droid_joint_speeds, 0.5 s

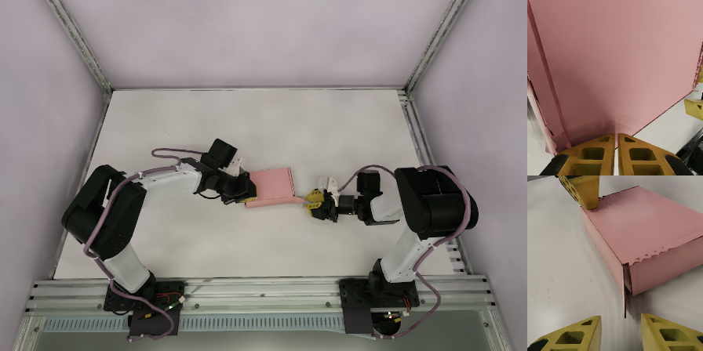R joints 3 102 20 31 -64 -41, 256 -142 30, 23 92 -33, 95 -28 -12, 24. L joints -33 100 54 -16 32 -45, 268 21 52, 3 -65 -76, 4 -76 65, 0. Camera -112 -3 852, 49 -1 -87, -1 -100 0

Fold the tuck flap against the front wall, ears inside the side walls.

[0.08, 0.09, -0.01, 0.21, 0.05, 0.13, 0.74, 0.00, 0.00, 0.00, 0.00, 0.00, 0.00, 1.00]
